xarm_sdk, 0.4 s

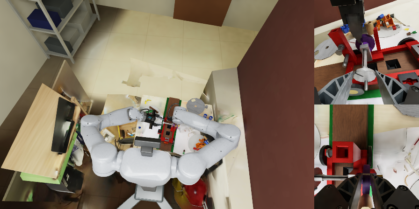R 388 -157 98, 20 -3 -98, -10 -99 1, 11. L 389 -55 79, 6 -88 -48, -96 8 -28, 37. Camera -155 -47 1355, 48 3 -88, 10 -99 2
right.set_servo_cartesian([388.2, -157.5, 97.6, 179.3, -12.0, -5.7])
right.set_gripper_position(114)
left.set_servo_cartesian([388.9, -55.1, 79.4, -149.7, -56.4, -121.0])
left.set_gripper_position(379)

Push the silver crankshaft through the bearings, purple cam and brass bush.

right.set_servo_cartesian([387.9, -157.5, 97.5, 179.3, -11.9, -5.7])
right.set_gripper_position(0)
left.set_servo_cartesian([388.4, -61.2, 79.3, -149.5, -56.5, -121.1])
left.set_gripper_position(0)
